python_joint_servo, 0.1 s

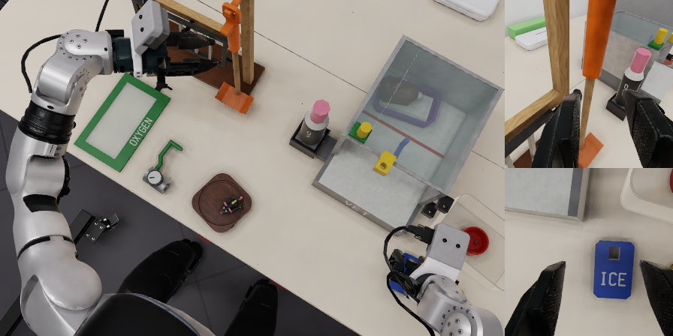R joints -52 -68 22 10 103 81 -29, 308 -246 68, 39 9 -92, 14 -99 -4, 60. L joints -50 61 -4 22 -46 38 -58, 390 190 218, 63 -75 -23, -74 -66 11, 32. Camera 145 -36 849, 20 12 -97, 52 -85 0
right.servo_j([-0.901, -1.186, 0.387, 0.176, 1.791, 1.421, -0.502])
right.gripper.move(0.060)
left.servo_j([-0.878, 1.064, -0.072, 0.379, -0.807, 0.669, -1.016])
left.gripper.move(0.032)

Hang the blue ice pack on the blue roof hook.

right.servo_j([-0.961, -1.175, 0.442, 0.257, 1.769, 1.441, -0.498])
right.gripper.move(0.061)
left.gripper.move(0.033)
